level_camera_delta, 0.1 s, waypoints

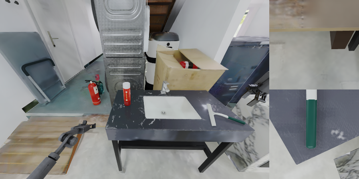R 726 383 469, -17 98 9, 47 0 88, 81. L -415 733 561, 3 64 77, 100 -1 -4, 81. Base. Camera 560, 0 53 85, 100 0 0

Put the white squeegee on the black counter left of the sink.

R500500500500500500500 L500500500 B513507500
